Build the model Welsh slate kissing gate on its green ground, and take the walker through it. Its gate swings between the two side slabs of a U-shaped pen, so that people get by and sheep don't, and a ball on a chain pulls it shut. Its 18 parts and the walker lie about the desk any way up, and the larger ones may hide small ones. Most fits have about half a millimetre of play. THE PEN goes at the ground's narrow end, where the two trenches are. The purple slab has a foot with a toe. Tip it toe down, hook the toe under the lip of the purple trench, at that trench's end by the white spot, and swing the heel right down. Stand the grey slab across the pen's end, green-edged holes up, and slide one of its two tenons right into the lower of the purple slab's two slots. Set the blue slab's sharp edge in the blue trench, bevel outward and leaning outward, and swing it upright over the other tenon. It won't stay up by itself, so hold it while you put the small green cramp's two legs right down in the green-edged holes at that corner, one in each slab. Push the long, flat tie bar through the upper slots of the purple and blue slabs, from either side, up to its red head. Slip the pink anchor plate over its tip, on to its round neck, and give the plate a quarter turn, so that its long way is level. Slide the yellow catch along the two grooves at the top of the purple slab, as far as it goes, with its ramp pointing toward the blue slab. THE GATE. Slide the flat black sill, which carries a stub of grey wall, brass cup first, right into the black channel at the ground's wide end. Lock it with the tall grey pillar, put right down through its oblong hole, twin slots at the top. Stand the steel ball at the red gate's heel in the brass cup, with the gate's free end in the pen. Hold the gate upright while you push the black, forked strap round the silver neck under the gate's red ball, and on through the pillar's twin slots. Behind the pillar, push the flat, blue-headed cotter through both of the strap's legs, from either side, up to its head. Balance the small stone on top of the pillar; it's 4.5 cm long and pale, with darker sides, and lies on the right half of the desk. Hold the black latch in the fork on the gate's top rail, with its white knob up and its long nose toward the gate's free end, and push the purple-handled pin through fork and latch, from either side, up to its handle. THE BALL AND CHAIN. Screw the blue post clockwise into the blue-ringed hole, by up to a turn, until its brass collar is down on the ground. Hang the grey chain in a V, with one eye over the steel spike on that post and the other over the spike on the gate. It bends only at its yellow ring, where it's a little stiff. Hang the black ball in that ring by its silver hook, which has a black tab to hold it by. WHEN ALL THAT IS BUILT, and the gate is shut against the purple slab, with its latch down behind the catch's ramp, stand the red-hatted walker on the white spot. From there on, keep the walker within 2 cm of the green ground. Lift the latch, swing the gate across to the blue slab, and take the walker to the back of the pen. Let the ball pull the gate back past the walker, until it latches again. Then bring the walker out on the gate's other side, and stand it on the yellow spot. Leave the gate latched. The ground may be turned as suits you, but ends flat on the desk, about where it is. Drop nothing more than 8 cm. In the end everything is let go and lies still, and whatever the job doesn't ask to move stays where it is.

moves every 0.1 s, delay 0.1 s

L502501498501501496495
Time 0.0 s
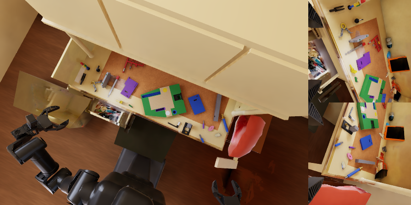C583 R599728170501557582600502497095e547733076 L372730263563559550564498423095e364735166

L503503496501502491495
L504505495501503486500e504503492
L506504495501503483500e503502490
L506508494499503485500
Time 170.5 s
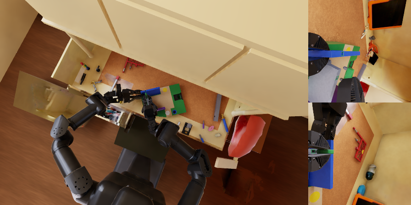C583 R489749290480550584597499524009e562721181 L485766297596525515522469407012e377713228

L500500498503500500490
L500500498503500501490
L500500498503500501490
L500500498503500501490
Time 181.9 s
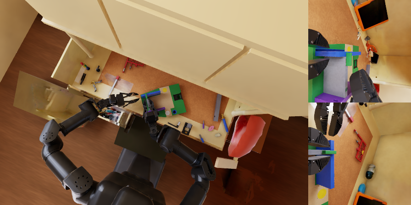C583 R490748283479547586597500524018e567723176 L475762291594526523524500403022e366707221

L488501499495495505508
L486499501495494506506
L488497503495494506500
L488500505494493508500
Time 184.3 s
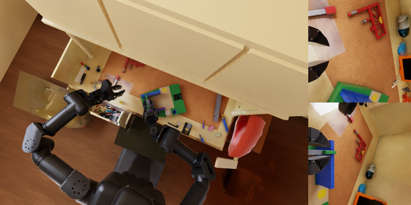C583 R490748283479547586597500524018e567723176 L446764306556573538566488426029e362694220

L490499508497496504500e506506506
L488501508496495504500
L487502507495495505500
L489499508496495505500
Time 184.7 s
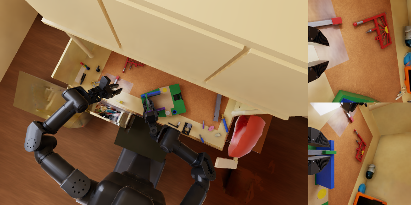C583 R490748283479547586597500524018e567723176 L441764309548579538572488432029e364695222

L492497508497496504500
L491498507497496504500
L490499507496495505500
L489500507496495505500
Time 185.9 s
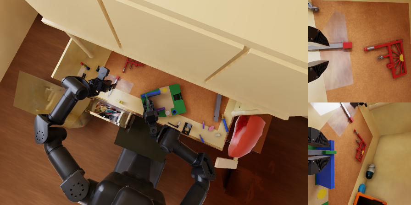C583 R490748283479547586597500524018e567723176 L429764315525592532585495448029e375695233

L498502502498498502500
L497503502497497504500
L498504502497496504500
L498503503497496503500
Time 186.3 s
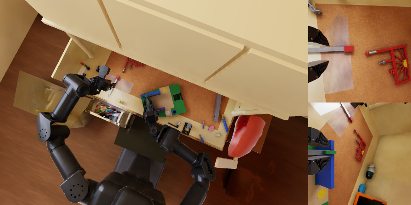C583 R490748283479547586597500524018e567723176 L428765316519594529588497452029e379695235

L497503502497497502500
L499502501498498502500e506492505
L499503501e503492503
L498503502
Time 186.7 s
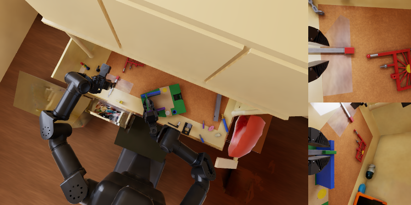C583 R490748283479547586597500524018e567723176 L428766317516595527589498455029e382694238

L498504501
L499505501499499501500
L500505501
L501505500
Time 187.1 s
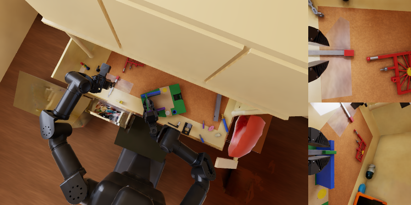C583 R490748283479547586597500524018e567723176 L427767318514595527590499456029e383693238

L500504501
L500504501e502493502
L500505500499500501500e502493502
L497503501
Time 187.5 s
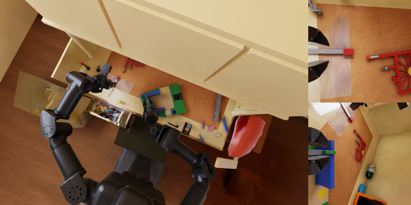C583 R490748283479547586597500524018e567723176 L428768318514595526590498456029e384692239

L499502501
hold
hold
hold
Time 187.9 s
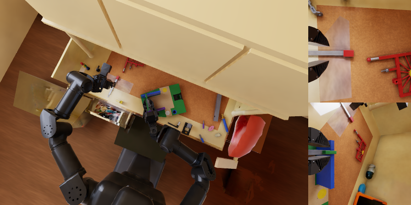C583 R490748283479547586597500524018e567723176 L427769318513596526590499457029e384691239

hold
L501505501
L502509501
L502511501
L500512501
L500510501
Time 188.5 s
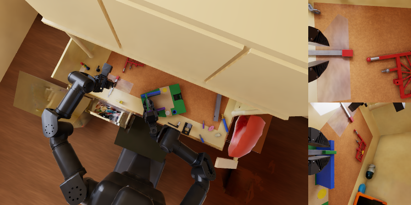C583 R490748283479547586597500524018e567723176 L428771319513596526590499456029e385692239

L501508500
L501508500
L501508500
L500508500
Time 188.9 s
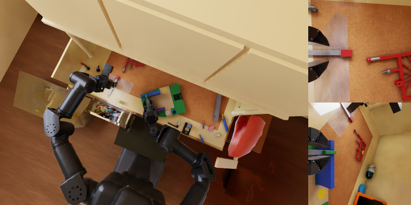C583 R490748283479547586597500524018e567723176 L428774319513596526590499456029e386693240

L500507501499499501500
L500506501
L501505500
L500505500
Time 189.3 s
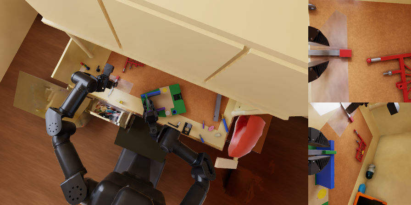C583 R490748283479547586597500524018e567723176 L428776320512596525590500457029e388694240

L500505500
L500505500e500496500
L500505500e500496501
L498503501
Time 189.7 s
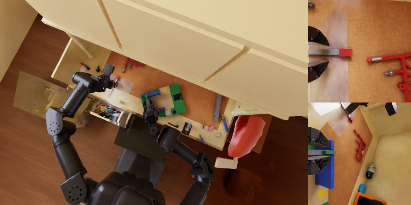C583 R490748283479547586597500524018e567723176 L429778320513596525590499457029e388694241

L500503501
L500503501
L501504501
L500505501
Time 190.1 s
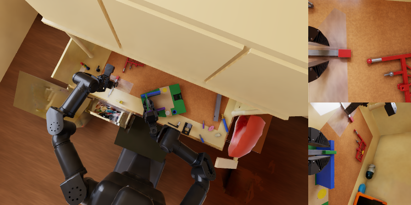C583 R490748283479547586597500524018e567723176 L429779321512596525590500457029e389693241

L500505500
L500505500
L500503499500500500470
L500502499500500500470
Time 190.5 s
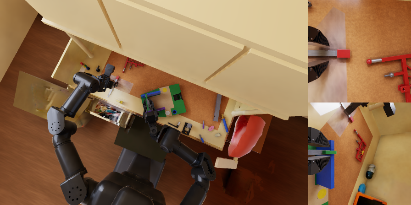C583 R490748283479547586597500524018e567723176 L429780321512596525590500457025e389694241

L500502499500500500480
L499502500500500500489
L499502500500500500489
L500501499500500500489
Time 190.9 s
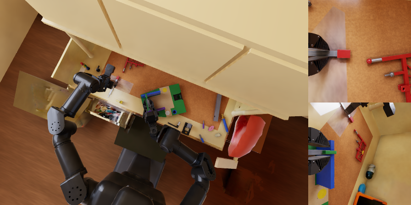C583 R490748283479547586597500524018e567723176 L429780321513596526590500457012e389694241

hold
hold
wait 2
L499495499
L499489500
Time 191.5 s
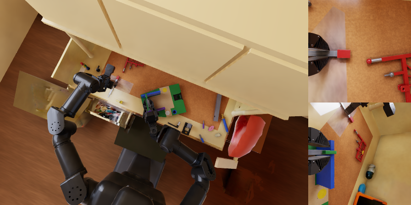C583 R490748283479547586597500524018e567723176 L429780321512596526590500457012e389694241

L500489501
L502485503
L501483502
L502480503
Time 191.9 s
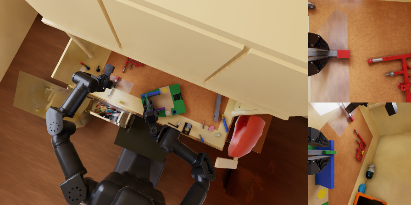C583 R490748283479547586597500524018e567723176 L428777320512596525590500457012e389693241

L502484503
L501484503
L501482503
L502486503
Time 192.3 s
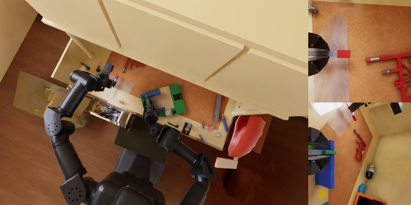C583 R490748283479547586597500524018e567723176 L428772320512596525590500457012e388691241

L502492503
L501496502
L501496502
L501496502
L501496502
L501497501
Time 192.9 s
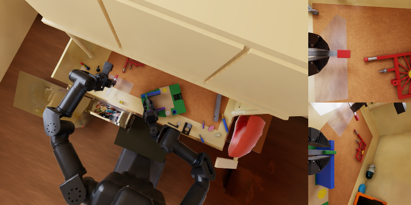C583 R490748283479547586597500524018e567723176 L429770320512596525590500457012e388690241

L500498501
hold
hold
hold
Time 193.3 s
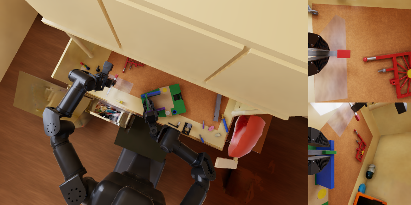C583 R490748283479547586597500524018e568723176 L429769321512596525590500457012e388690241

hold
R504499495
R508498490499501500500
R511498488499502500500
R509497489499502500500
R507499492
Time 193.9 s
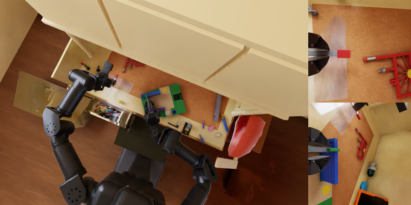C583 R493748279481548586598500522018e570723174 L429769321512596526590500457012e388690241

R507498492
R509498490499501500500
R510498488
R509497488499501500500
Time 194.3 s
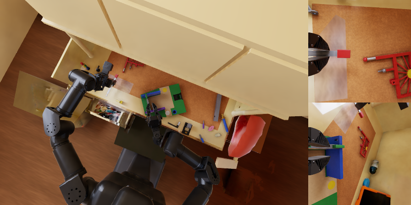C583 R497747275482549585598501521018e572723171 L429769321512596526590500457012e388690241

R510498488e505504490
R509496489499501500500e505504490
R510497489
R508497491500501500500
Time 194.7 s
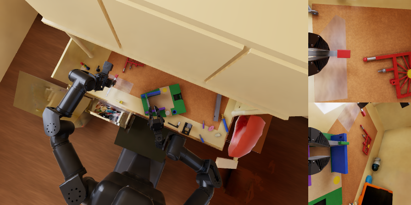C583 R500747271483551585598501519018e575723167 L429769321512596526590500457012e388690241

R509498490
R509498489499501500500
R510497488
R509497488
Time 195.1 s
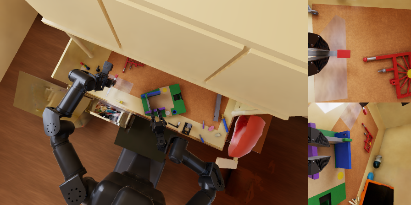C583 R504746267484551584598501518018e578723164 L429769321512596526590500457012e388690241

R510498488500501500500
R510498489
R509497489499501500500
R509497489
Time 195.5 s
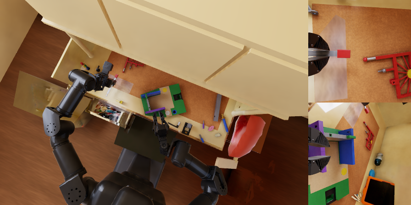C583 R508745262485552584599501517018e581722159 L429769321512596526590500457012e388690241

R509497489e504502489
R509498488499501500500e504502488
R509497489
R510497489
